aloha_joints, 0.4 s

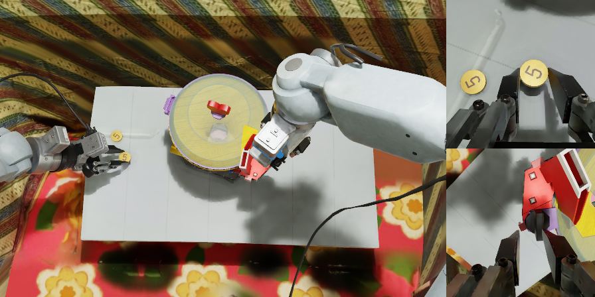R joints 58 68 -110 101 32 0 -51, 418 -90 245, -4 5 -100, 58 81 1, 24. L joints -25 -39 123 -79 -73 -20 24, 433 255 36, 23 -61 -76, -91 -42 6, 27. Camera 117 -5 1316, 27 2 -96, 7 -100 0
[-0.435, -0.673, 2.148, -1.382, -1.273, -0.350, 0.411, 0.27, 1.017, 1.193, -1.918, 1.770, 0.554, -0.004, -0.885, 0.23]

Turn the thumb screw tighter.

[-0.586, -0.792, 2.188, -1.445, -1.102, -0.274, 0.476, 0.21, 1.175, 1.060, -1.932, 2.017, 0.509, -0.096, -0.925, 0.24]
